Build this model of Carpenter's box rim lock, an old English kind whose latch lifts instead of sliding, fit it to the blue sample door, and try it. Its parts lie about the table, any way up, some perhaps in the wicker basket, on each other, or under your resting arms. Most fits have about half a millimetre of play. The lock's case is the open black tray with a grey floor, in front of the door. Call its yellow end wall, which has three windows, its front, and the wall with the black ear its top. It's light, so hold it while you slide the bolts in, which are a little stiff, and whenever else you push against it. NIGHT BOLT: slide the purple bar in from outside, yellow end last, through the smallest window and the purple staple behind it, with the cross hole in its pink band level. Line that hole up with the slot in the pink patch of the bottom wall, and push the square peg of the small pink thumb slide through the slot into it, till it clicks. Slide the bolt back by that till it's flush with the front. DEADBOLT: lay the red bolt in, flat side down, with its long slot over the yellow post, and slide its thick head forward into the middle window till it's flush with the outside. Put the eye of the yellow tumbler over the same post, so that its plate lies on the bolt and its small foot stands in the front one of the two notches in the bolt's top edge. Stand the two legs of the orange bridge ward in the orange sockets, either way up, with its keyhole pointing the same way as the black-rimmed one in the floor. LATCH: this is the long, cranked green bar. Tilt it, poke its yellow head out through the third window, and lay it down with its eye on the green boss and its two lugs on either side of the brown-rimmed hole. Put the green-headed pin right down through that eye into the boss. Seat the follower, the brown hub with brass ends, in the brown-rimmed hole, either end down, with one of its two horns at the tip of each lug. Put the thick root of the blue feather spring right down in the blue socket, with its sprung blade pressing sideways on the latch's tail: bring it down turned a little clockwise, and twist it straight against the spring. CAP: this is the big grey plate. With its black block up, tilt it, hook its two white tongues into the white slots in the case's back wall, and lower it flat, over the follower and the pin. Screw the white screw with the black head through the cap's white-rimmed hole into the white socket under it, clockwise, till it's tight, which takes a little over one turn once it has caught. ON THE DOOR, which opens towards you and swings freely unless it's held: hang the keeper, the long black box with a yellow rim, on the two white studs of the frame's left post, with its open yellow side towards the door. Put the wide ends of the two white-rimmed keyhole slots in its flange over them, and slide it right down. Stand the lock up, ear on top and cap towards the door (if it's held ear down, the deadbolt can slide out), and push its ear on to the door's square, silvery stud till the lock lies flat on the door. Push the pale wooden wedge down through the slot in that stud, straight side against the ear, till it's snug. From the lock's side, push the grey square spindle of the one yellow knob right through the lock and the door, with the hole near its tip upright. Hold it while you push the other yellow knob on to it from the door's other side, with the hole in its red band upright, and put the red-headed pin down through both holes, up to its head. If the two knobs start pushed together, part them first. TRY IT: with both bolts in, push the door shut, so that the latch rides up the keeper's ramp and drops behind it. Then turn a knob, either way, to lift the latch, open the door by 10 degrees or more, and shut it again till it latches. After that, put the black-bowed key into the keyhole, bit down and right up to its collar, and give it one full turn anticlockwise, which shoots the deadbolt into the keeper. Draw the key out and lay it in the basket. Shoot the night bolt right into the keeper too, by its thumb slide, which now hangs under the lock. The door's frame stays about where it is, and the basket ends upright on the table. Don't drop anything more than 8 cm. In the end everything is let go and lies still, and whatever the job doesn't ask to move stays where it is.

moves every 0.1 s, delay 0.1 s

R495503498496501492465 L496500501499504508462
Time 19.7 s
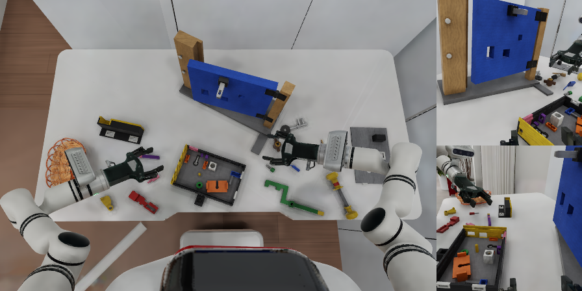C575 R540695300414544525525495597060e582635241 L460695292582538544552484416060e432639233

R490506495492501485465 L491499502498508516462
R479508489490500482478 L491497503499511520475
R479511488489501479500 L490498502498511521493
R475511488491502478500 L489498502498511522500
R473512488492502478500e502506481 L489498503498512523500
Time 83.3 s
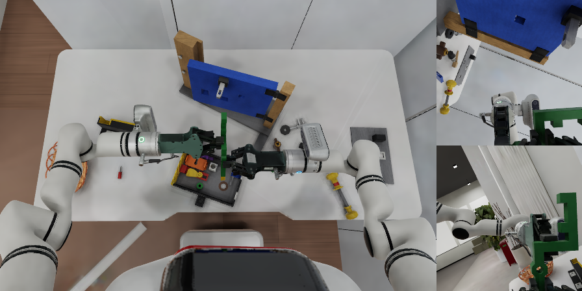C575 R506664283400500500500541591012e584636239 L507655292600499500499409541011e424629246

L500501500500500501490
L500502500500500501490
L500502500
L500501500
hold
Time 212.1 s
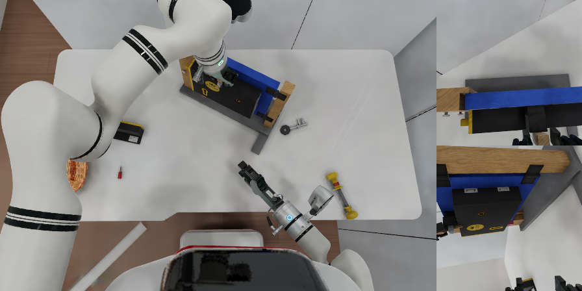C575 R522687282439529574516595475048e588630182 L506653332514597522587499451031e459580276

R547505488501490473500
R548506488500490473500
R548505489500490473500 L498485497
R548504490501490473500 L496471494
R551505489501489474500 L498478496
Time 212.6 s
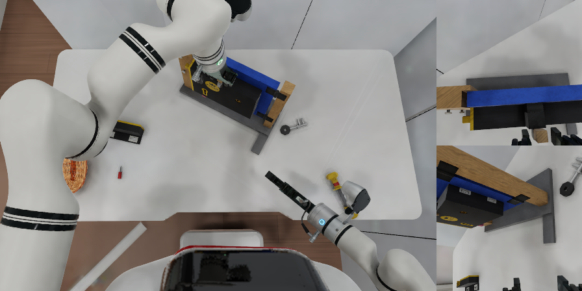C575 R543688275447557563560578480051e615611189 L506650331513597522587499451032e458579276

R553505487500488474500 L500492499
R555508481498486476500
R557508478497485478500
R558511472496484478500
R558511470495482479500
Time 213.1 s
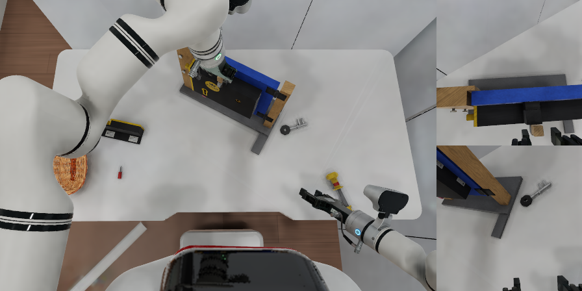C575 R569692264462579549589545497051e627587202 L505646331514596523587499451032e457576276

R558511471495482480500
R558511471495483480500
R556510471495483480500
R556509474496483480500
R546507482497486484500
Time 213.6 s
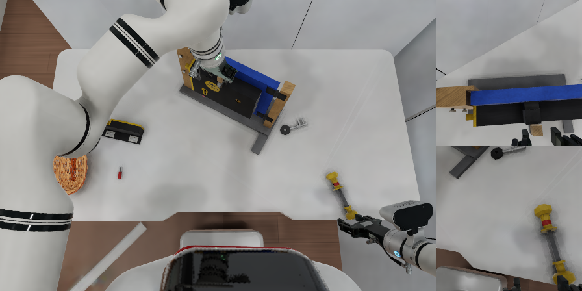C575 R597699246481594529596512524051e628571209 L505646331514596522587499451032e457576276

R535505488498490488500
R518502497499494494500
R506500501
R501499502
hold
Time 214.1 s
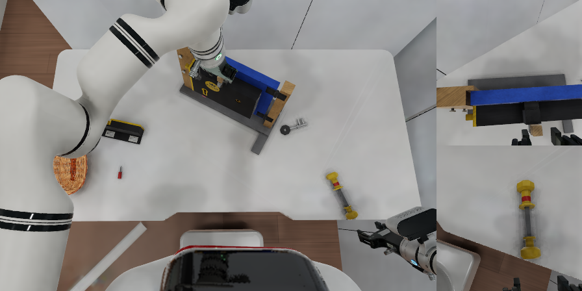C575 R609700241490597524593500536051e628569214 L505646331514596522587499451032e457576276

hold
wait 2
R497511510
R493521519500500501500
R487523527
R487522522
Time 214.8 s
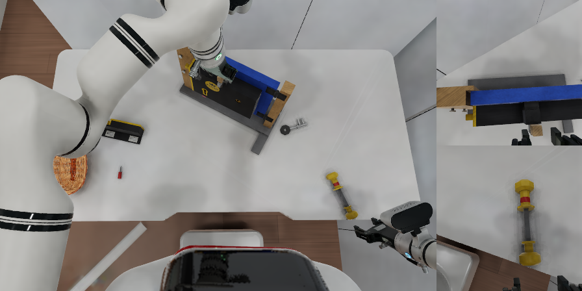C575 R609705245491597524593500537051e628573219 L505646331514596522587499451032e457576276

R490520512
R493518508
R494517505
R494517504
R496511501500501501460
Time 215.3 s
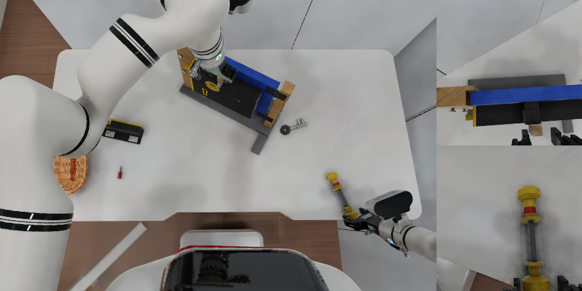C575 R606715251490597524593500536051e628583223 L505646331514596522587499451032e457576276

R497504499500500501460
R498501499500500501462
R499501499500500501467
R499501499499500501467
R498501499499500500467
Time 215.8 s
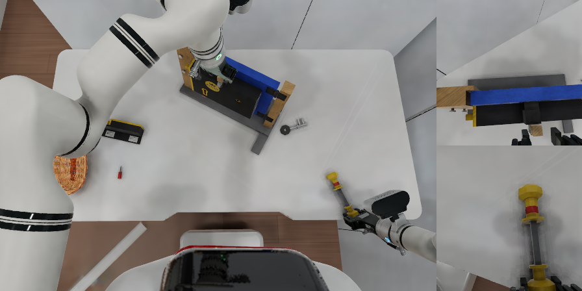C575 R606717252489596524593502536033e628585223 L505646331514596522587499451032e457576276

hold
hold
hold
hold
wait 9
R497488499 L496506489498508499516
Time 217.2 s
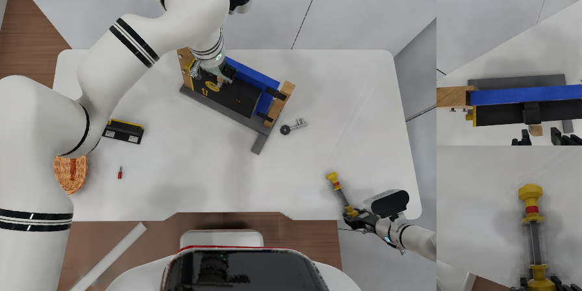C575 R606717252489596524593501536033e628585224 L505646331514596522587499451032e455577276

R496476500501499500490 L492512478496517498516
R493476506503496499490 L486517472495520497510
R488483510504494499490 L485518470495522497500
R468484517507488499490 L484519468494523497500
R455483522510483498490 L485519468494522497500
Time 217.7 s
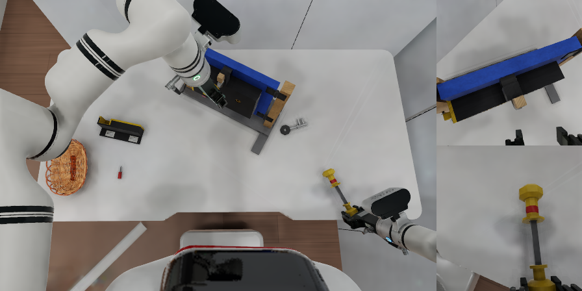C575 R599708254488595528590499544033e628579225 L501652318523597509564492423048e443583277

R444482526511482499490 L486518468494522497500
R441481528512481499490 L486518467494523497500
R438481528512480500490 L487518467494523497500
R438481528512479500490 L487518467493523497500
R438480528512479499490 L490515472494519497500
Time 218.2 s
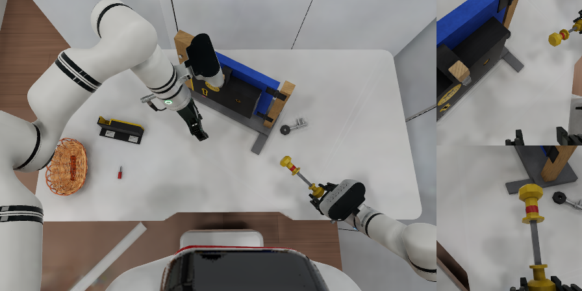C575 R571698269479589541568483572033e626586233 L493661302527595488523481405048e435590275

R437480527512479499490 L491513477495514498500e498515496
R436480527512479500490e482523525 L495508487498507499500e499511498
R435479527512478500490e480521525 L498504496
R437481524511479500490
R437480525511479499490
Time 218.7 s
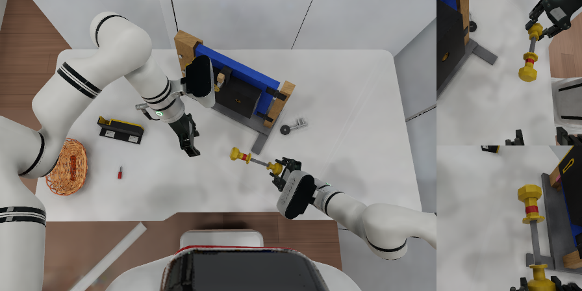C575 R541688284464580548534463586033e617595247 L490665294527594478506476403048e434595274

R448482523510483499490
R457485518508486500490e484509513
R477493508504493500490e495510501
R493500498
R500502498
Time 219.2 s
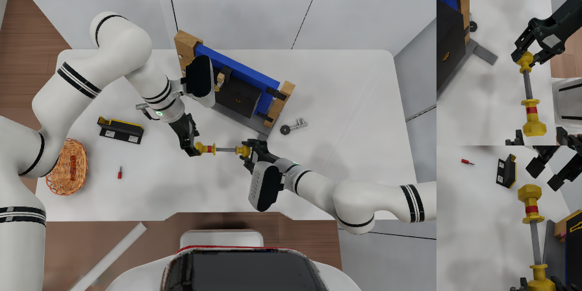C575 R521681294454574550514451586033e608598258 L490665295527594478506476403048e433595273

hold
hold
L502511498500500498500
L504522496501499497500
L504524493
L505519494
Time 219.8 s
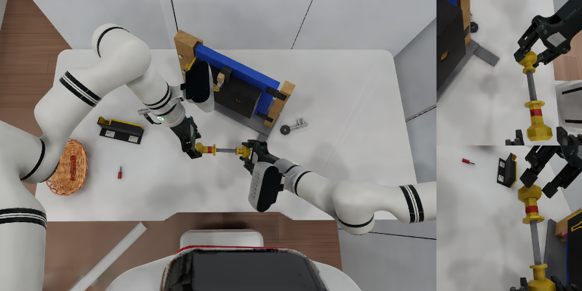C575 R521681294454574549514451586033e608598258 L491670294529593479506477403048e432598272

L504510497499500500460
L501503498499500500460
L500500499500500500466
L500500499500500500467
L500500500500500500467
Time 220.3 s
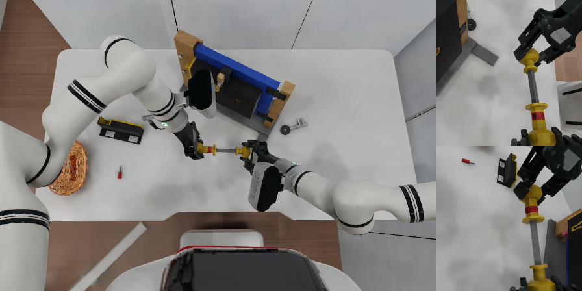C575 R521681294454574549514451586033e608598258 L492674293530593479506476403034e432601271

L500500500500500500467
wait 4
L494498500
L488497499
L484497500
R502501500 L485498500
L490498500
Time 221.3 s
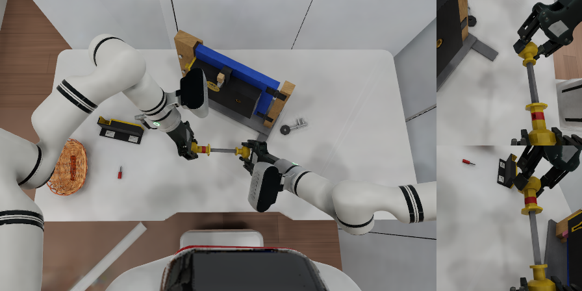C575 R521681294454574549514451586033e608598258 L488673293530593479506476403034e429600271

L495498499
L496498499
L496498500
L494499500
L495499500
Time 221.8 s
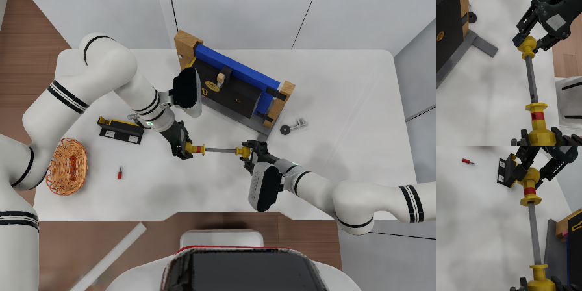C575 R521681294454574549514451586033e608598258 L485672293530593479506476403034e427600270

L494499499
L496498499
L497499500
hold
hold
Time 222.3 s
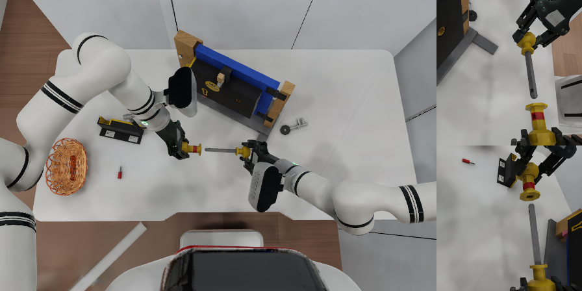C575 R521681294454574549514451586033e608599257 L483672293529593479506476403034e425600269

hold
R492494501497506507490
R484489501494512514490
R480486501493515519490e507531476
R480487499491517520490e505536471
R482492498488516521490
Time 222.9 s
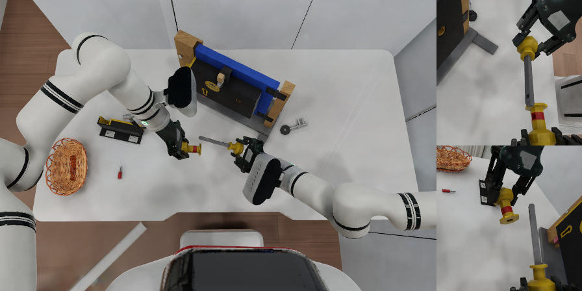C575 R515676295448567553538463585033e610606251 L483672293530593479506476403034e425600269

R483493498488514522490
R488497500488513521490
R490499499486512522490
R493500500485511522490
R494501500485510522490
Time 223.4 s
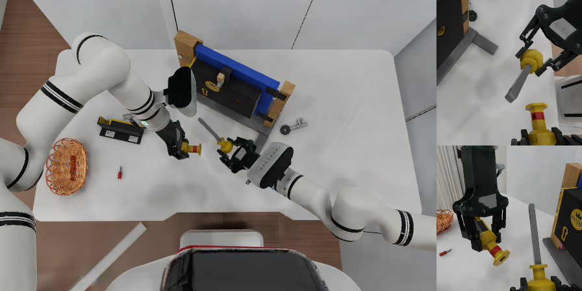C575 R508673295436555554566503575033e611618236 L483672293530593479506476403034e425600269

R494502500486509523490
R494501500486509523490
R494501500485510523490
R494499500485510523490
R494500500485510523490
